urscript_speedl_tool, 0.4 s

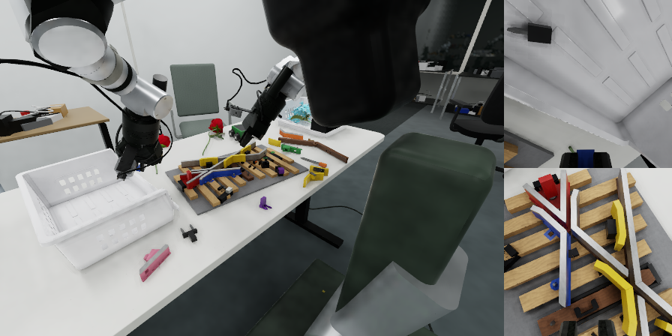R -32 320 776, -59 80 -12, -21 -1 98, 17. L -342 331 627, -34 91 23, -94 -33 -9, 12. Camera 447, 0 48 88, 100 0 0

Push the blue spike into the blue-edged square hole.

speedl(in_tool([0.000, 0.000, 0.000, 0.00, 0.00, 0.00]), a=5) # right
rq_move(210) # right
speedl(in_tool([-0.017, -0.035, -0.031, -0.16, 0.09, 0.44]), a=5) # left
rq_move(255) # left
